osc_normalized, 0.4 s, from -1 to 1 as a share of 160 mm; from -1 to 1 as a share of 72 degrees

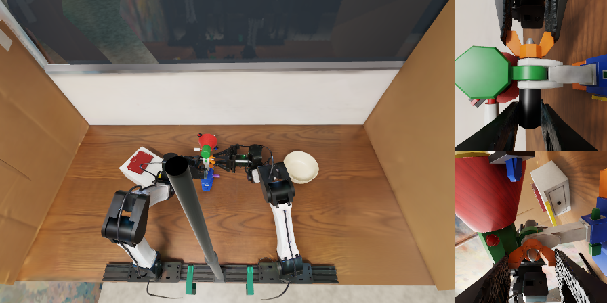R 452 25 131, 4 100 0, -39 2 -92, 45. L 447 110 137, 75 -50 -43, -47 4 -88, 20. Camera -91 -44 1017, 55 2 -83, 1 -100 -1

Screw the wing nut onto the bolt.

[-0.001, 0.000, -0.005, 0.000, 0.000, 0.000, 1.00, 0.000, 0.000, 0.000, 0.000, 0.000, 0.000, 1.00]
